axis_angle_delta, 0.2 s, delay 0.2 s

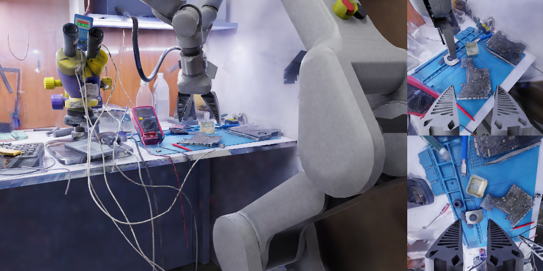R 584 -24 81, 2 21 -98, -99 16 2, 75. L 409 -4 87, 33 -28 -90, -66 -75 -1, 119. Camera -643 540 288, 86 -46 -21, -47 -88 1

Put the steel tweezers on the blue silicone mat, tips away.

right position: -3.8 -6.8 -0.2; rotation: -0.19 0.17 -0.97 30.6; gripper: 1.6
left position: 0.3 -0.3 0.4; rotation: -0.76 -0.61 0.22 0.7
